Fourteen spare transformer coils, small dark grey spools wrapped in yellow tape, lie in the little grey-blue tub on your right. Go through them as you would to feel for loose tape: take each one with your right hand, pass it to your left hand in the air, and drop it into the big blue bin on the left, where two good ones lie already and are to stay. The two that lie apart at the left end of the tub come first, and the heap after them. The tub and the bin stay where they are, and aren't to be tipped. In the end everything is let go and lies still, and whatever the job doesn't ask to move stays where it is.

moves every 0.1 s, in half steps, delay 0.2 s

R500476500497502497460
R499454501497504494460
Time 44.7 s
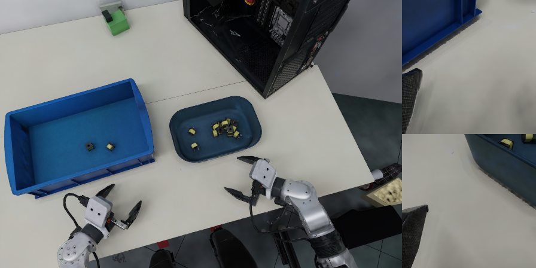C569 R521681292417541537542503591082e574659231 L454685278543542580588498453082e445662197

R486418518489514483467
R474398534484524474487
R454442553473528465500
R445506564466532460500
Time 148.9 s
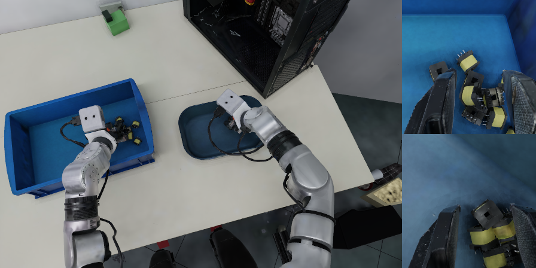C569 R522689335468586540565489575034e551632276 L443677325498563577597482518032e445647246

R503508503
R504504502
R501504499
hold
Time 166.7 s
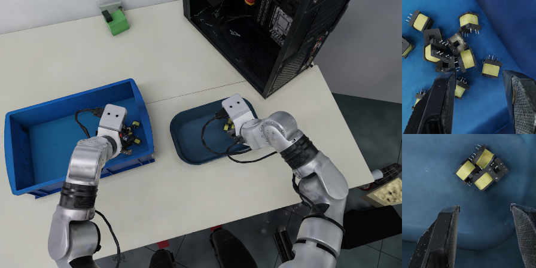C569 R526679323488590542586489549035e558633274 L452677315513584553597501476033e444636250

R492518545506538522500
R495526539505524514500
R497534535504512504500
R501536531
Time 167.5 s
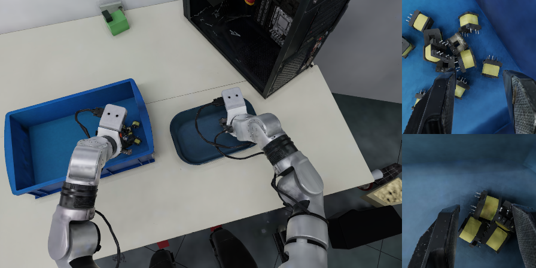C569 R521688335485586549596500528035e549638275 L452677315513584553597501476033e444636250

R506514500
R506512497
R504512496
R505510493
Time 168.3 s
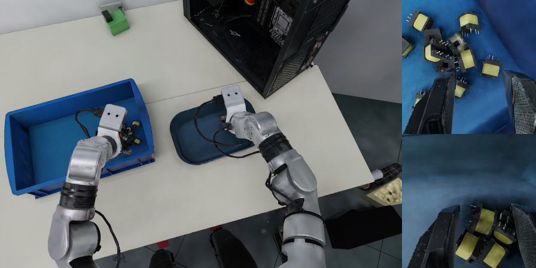C569 R521689337486585550596500528035e546637276 L452677315513584553597501476033e444636250

R503508494497500500465
R499510493496498501479
R499504499
R498494504
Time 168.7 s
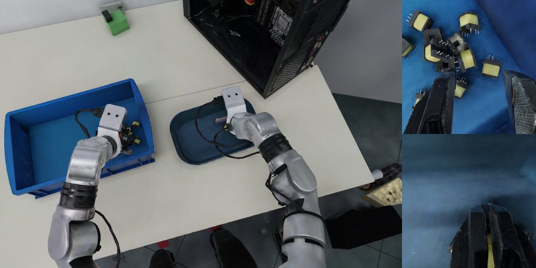C569 R522691336487586549596499528000e546637276 L452677315513584553597501476033e444636250

R498490507
R498490507
R500492506
R500494506
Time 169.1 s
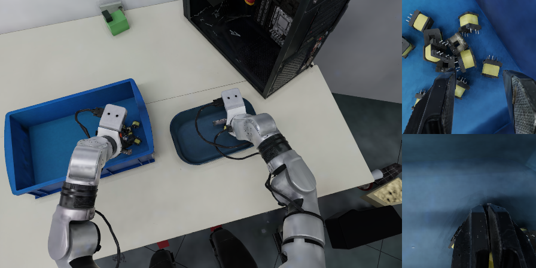C569 R522692335486587548596499529000e546638276 L452677315513584553597501476033e444636250

R498494504
R500496503
hold
hold
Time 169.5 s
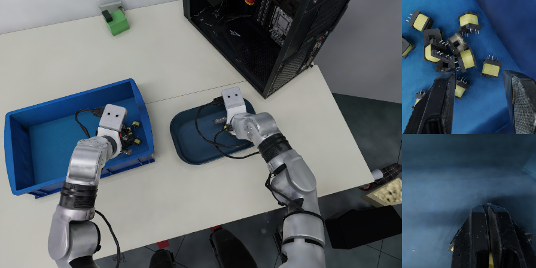C569 R522691336486586549596499529000e546637276 L452677315513584553597501476033e444636250

hold
R500500500500500500535
R500498500500500500535
R500480500500500500525
R499462499500500500506
R497452494502492496500
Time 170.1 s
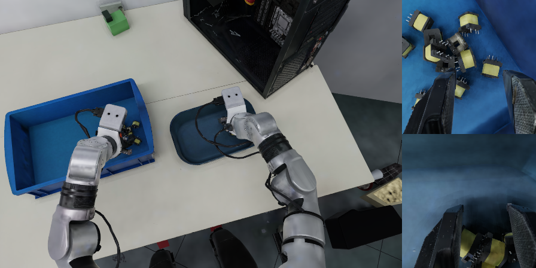C569 R522690336486586549596499528032e547637276 L452677315513584553597501476033e444636250

R495456491502482493500
R495464486502466485500
R498474483504456478500
R504486475509438465500
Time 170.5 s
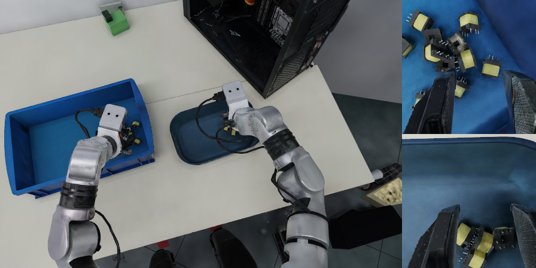C569 R522682336486586550594496534035e549634276 L452677315513584553597501476033e444636250

R504492469512424459500
R503496465513414455500
R501500466512412454500
R500502465512412454500
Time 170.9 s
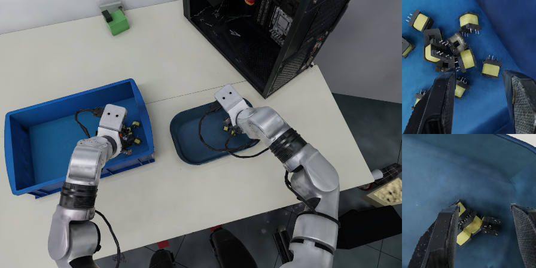C569 R522678333483586548578482560035e553629276 L452677315513584553597501476033e444636250

R503504468515412454500
R501508469513418458500
R500508476512426462500
R501508486508446471500
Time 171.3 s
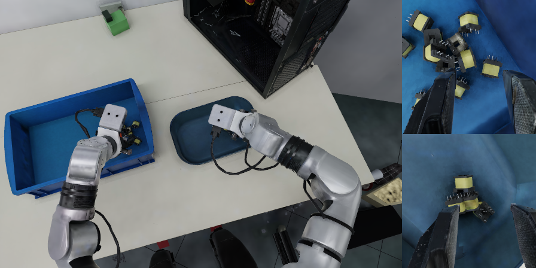C569 R523677326480587545523460589035e560623274 L452677315513584553597501476033e444636250

R502506493508462479500
R504506499505480487500
R503502503503492494500
R503498506
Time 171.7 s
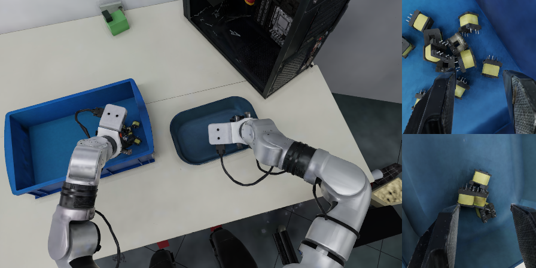C569 R522679322480589542488456589035e562621273 L452677315513584553597501476033e444636250

R501498507
R501498507
R503498506
R501498504
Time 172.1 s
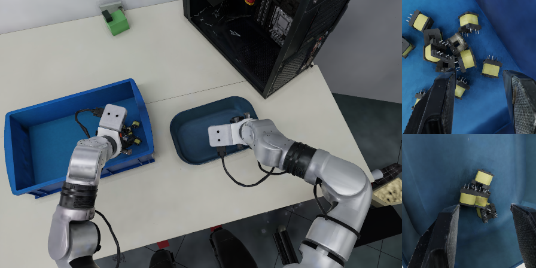C569 R522679322480589542485455588035e562621273 L452677315513584553597501476033e444636250

hold
hold
hold
hold
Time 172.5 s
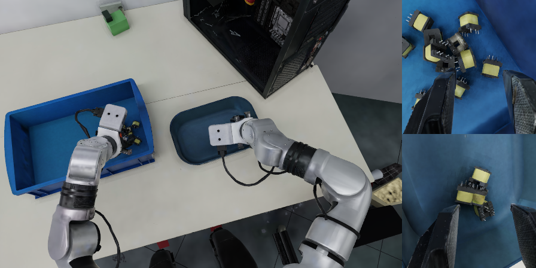C569 R523679323481589542485455588035e562621273 L452677315513584553597501476033e444636250

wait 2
R500506503491514508500
R500510506481530515500
R498512507471548524500
R500512511466558528500
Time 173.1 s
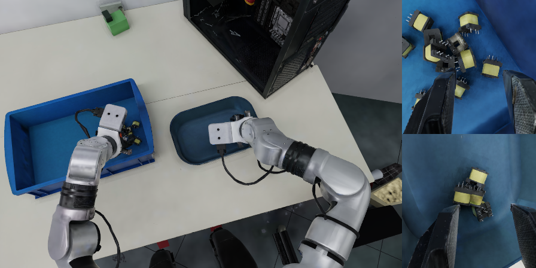C569 R522679323481589542489456589035e561621273 L452677315513584553597501476033e444636250

R500514511463564531500
R501514513463566531500
R504510510469554526500
R507508507476544522500
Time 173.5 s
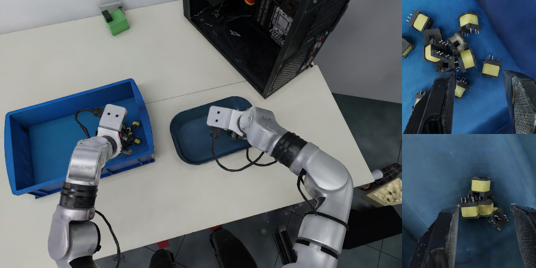C569 R521681325479592532520472594035e556624276 L452677315513584553597501476033e444636250

R498522507487526512500
R490536509493512507500
R490540512
R492534515
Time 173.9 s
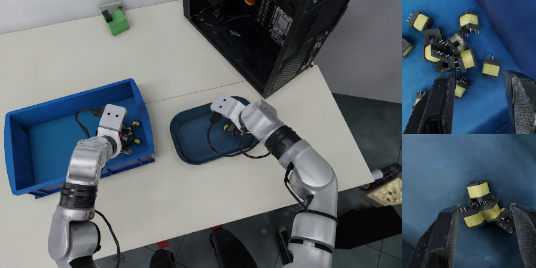C569 R521685327475594525549490587035e550627277 L452677315513584553597501476033e444636250

R501526513
R502518509
R504510504
R506506503
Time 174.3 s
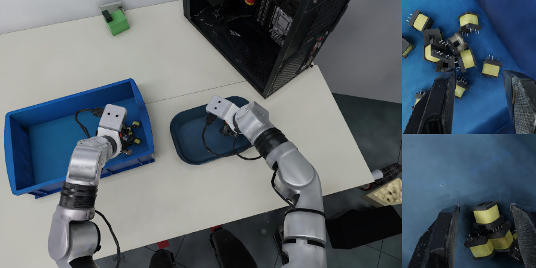C569 R518690329473593524550492586035e544631278 L452677315513584553597501476033e444636250

R504504502
R506502500
R506502500
R506502500
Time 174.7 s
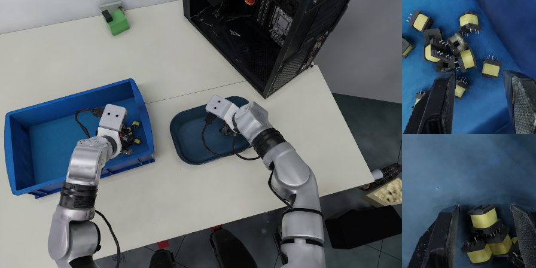C569 R518691330473593525550492586035e543632278 L452677315513584553597501476033e444636250

R506502500
hold
R501498501501498499465
R501498501500500500465
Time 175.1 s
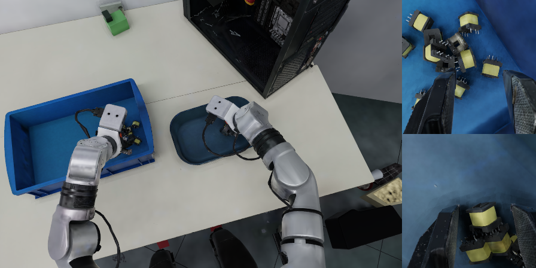C569 R519691330474593524550491586035e543632278 L452677315513584553597501476033e444636250

R499498501500500500480
R499498501500500500485
R497498500500500500485
R497500500500500500485
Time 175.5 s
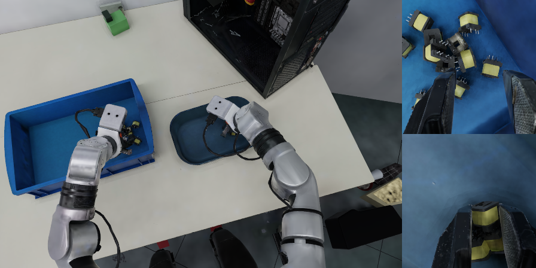C569 R519691330474594524550491586016e543632278 L452677315513584553597501476033e444635250

R497484497503496503490 L503480497499502493500
R499468496506492503490 L506458492501504486500
R481442482515474511490 L531432480500510462500
R460424471525460518490 L558422469500516441500
R430420453536440527490 L586432467502520425500
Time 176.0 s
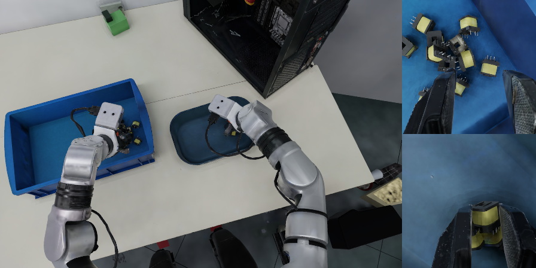C569 R520688330474593526547489588015e548630277 L452672314518583553597495475033e443634249

R404426436541428533490 L601448468503522421500
R393430430545420535490 L608462469504522418500
R395426436551420535490 L606464471504520418500
R400430445548426535490 L607468483505520425500
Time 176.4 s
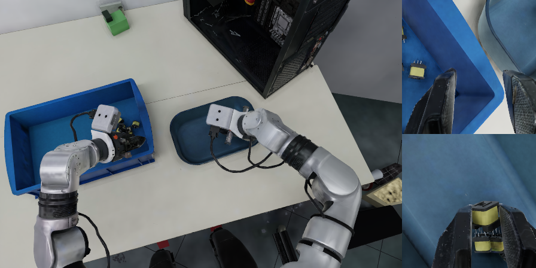C569 R511676322452582531518475595015e561625273 L465664308555568549584457466033e440635247

R413434449545434532490 L601470494506516432500
R436448466533452524490 L575482505505510452500
R450458475525466518490 L550492511504506469500
R472474487514482512490 L525494510502504485500
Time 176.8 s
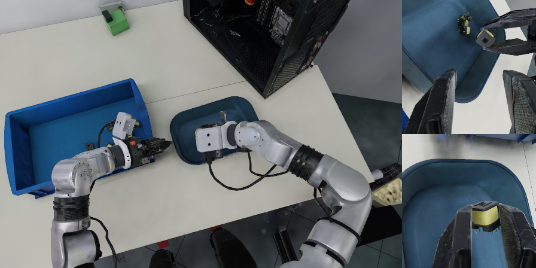C569 R496666312427564524485452586015e565626271 L483661306582539542555428458033e443643246

R489484497507494507490 L511498503500502494500
R496490501 L506496500
R497492503 L507494499
R498492504 L507494499
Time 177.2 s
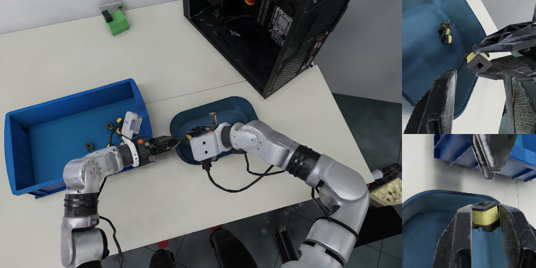C569 R492663309421559519478444580015e564627271 L487660307586531541548423457033e445645247

R497490503 L509494498
R497492503 L506494497
R499494501 L504496499
hold
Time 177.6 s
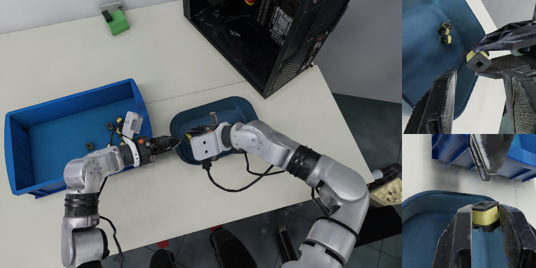C569 R491663309421558520479444580015e564627271 L487660307586531541548424457033e445645247

hold
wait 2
L511506506
L521510514
L526514520
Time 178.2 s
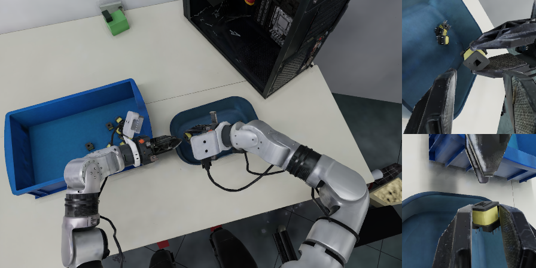C569 R491662310421557520480443580015e564627271 L488660307586530541547423456033e446645247

L526514520
L519512515
L511508509
L504506507
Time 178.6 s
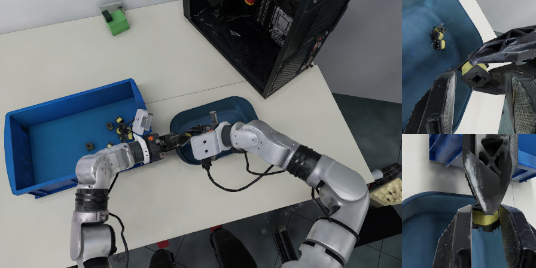C569 R491662310421557520480443580015e564627271 L493661309587529540546422456033e449645249

L501504504
L500504503501500501467
L501502501501500501467
L501502501501500501481
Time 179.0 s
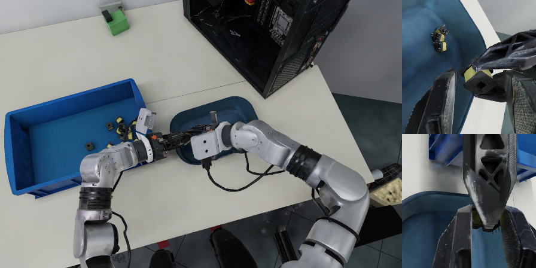C569 R491662310421557521480443580015e564627271 L494662310587529541546423457026e450645250

L501500501501500501485
L501500501501500501485
L501500501501500501485
R499502499499498499514
R499500499499498499514
R509494498499502501511 L492496497
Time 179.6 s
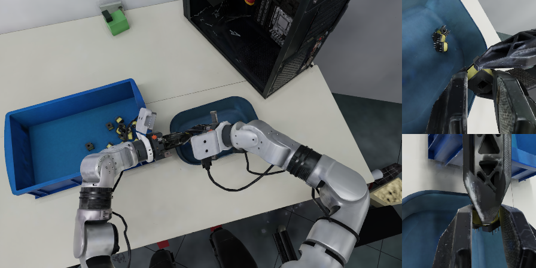C569 R492662310421557521480443580016e564627271 L494662310586529541547423457015e450645250

R517488498499508501500 L481496491498500504486
R537486502493530507500 L450490489498496513486
R552488504486548508500 L423484490498494521486
R559502508480570510500 L391478499498490540490
